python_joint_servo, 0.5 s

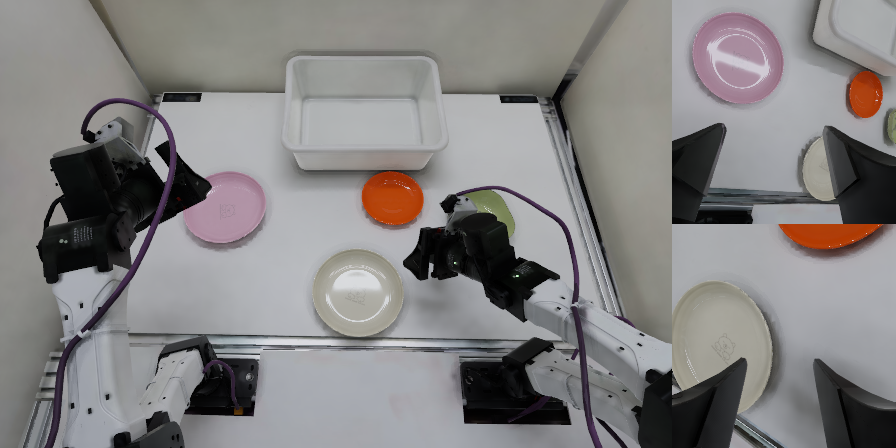R joints 30 61 26 -6 -8 22, 231 -127 91, 58 49 -65, 33 -87 -37, 60. L joints 15 55 67 -51 17 -19, 263 312 287, 80 -9 -60, 22 -88 43, 87. Camera -98 45 877, 46 1 -89, 1 -100 0
right.servo_j([0.524, 1.060, 0.449, -0.102, -0.141, 0.391])
right.gripper.move(0.060)
left.servo_j([0.257, 0.961, 1.173, -0.890, 0.290, -0.335])
left.gripper.move(0.087)

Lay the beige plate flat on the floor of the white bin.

right.servo_j([0.554, 1.207, 0.391, 0.181, -0.246, 0.410])
right.gripper.move(0.059)
left.servo_j([0.270, 0.967, 1.213, -0.910, 0.271, -0.315])
